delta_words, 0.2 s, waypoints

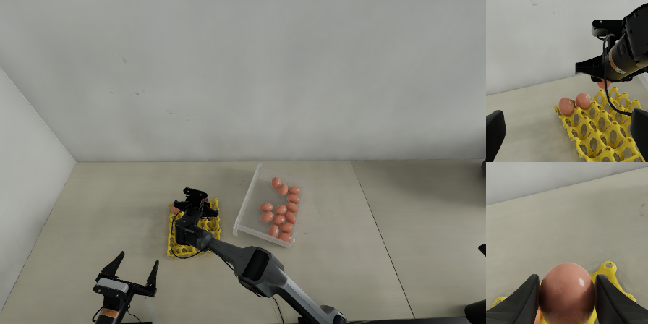R -144 846 483, 7 58 81, 97 14 -18, 41. L -287 753 223, 18 12 98, 97 13 -19, 99. Camera 968, 2 78 63, 100 -3 0

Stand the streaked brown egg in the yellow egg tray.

R left 9 away 1 tipaway 5 ccw 2 tipright 3 close 5 L right 0 tipaway 0 open 1
